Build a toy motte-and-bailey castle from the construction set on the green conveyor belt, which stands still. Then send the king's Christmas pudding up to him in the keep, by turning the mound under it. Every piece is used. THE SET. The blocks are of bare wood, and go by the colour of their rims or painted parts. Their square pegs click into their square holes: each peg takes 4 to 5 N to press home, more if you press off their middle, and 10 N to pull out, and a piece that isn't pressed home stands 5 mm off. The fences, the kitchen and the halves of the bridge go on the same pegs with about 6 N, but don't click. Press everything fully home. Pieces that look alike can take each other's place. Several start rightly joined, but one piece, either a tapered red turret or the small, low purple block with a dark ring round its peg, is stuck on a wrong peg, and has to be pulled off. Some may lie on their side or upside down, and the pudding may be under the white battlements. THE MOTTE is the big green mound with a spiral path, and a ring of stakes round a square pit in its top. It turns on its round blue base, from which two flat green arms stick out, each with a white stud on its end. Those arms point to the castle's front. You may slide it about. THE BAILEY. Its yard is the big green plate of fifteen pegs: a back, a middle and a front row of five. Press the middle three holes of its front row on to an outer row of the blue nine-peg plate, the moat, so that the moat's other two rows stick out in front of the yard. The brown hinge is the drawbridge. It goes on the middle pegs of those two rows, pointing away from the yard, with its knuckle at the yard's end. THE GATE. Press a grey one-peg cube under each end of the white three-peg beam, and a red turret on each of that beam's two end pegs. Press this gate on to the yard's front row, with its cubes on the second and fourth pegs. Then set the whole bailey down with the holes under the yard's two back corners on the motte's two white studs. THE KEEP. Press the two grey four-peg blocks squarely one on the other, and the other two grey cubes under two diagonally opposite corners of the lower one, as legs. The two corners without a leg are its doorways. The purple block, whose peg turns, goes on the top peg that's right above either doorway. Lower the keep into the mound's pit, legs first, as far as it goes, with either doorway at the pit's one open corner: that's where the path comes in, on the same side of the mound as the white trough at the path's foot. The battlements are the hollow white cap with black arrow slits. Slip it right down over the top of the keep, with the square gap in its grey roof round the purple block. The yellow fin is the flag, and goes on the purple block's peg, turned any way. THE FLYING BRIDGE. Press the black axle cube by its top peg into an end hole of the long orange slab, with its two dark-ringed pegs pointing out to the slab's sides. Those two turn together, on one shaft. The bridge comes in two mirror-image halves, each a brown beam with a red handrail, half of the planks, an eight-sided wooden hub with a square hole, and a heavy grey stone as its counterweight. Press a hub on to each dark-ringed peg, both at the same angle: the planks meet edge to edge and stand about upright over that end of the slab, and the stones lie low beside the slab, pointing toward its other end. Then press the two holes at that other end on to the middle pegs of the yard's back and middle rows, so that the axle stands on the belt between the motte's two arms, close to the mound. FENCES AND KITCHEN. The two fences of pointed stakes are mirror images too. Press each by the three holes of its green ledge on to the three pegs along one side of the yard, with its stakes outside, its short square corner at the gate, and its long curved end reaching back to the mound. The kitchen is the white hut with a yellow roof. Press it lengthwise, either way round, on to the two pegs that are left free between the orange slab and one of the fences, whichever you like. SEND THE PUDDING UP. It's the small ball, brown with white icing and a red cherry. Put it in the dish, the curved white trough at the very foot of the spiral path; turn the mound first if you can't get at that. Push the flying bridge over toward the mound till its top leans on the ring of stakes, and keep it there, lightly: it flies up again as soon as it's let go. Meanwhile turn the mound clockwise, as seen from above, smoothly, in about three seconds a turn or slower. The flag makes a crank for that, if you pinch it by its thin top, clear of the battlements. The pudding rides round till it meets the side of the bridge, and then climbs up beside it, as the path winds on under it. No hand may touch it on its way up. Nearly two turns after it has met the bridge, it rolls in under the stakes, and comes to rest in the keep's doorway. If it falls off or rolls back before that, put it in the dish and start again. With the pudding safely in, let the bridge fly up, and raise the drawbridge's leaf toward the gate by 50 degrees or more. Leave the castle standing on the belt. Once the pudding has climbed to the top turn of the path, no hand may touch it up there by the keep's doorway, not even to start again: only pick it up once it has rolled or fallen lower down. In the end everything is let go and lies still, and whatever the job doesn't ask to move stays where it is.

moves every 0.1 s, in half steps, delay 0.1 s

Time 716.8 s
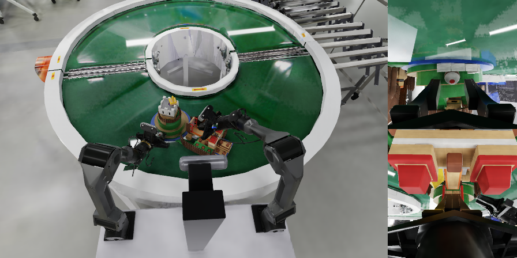C555 R506707399438570535453502412000 L455720396531549581407499537036

L498488492
L500496496
L500498496
hold
hold
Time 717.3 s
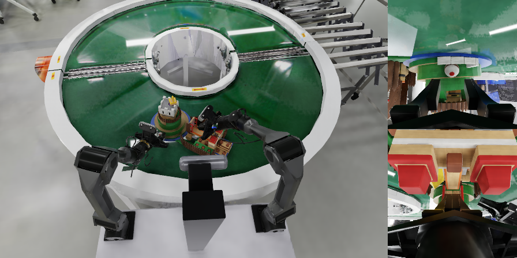C555 R506707399438570535453502412000 L454717395531549581407498537036

hold
hold
hold
hold
hold
hold
